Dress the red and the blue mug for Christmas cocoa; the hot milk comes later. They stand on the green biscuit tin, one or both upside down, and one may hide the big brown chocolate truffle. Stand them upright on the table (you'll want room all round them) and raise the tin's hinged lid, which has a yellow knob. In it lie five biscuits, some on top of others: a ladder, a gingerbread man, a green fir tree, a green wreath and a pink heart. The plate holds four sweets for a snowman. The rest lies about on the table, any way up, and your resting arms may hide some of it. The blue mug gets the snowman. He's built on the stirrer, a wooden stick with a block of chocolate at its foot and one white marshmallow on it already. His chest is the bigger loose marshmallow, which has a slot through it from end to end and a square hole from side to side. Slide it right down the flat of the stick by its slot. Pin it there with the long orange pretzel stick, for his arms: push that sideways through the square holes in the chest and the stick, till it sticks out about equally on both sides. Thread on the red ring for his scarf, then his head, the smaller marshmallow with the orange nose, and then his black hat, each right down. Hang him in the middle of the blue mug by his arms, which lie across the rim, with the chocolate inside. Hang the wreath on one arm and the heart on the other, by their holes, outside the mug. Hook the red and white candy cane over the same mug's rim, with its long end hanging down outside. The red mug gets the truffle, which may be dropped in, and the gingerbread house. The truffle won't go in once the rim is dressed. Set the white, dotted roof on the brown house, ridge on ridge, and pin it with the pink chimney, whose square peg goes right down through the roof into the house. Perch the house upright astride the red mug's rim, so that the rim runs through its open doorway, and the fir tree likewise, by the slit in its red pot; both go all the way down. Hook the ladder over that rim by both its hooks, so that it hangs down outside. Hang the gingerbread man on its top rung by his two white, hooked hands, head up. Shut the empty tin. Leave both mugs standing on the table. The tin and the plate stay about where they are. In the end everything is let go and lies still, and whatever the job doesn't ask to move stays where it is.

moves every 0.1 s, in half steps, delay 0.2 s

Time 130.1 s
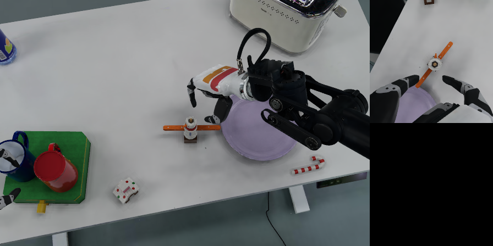C568 R507702337472592472435503576036e584633285 L414692296562578506501492600045e386632203

R547518509516472481500
R545518509516470481500
R547516509514470480500
R547516509514470482500
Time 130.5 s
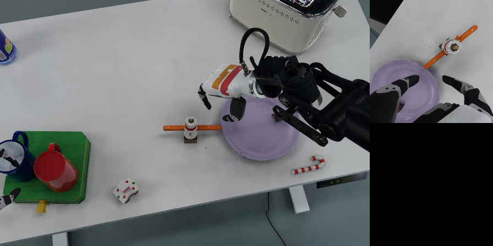C568 R517705338491597478420506560036e583631285 L414692296562578506501492600045e386632203

R543516508516470483500
R545518509516470481500
R547516509514470480500
R547518507514470480500
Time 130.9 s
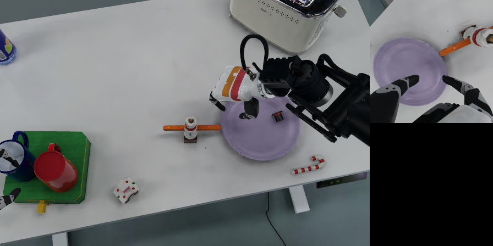C568 R526709339508599489410512542036e583629285 L414692296562578506501492600045e386632203

R546518507516470481500
R546516505514468482500
R546516505514468482500
R547518509516470481500
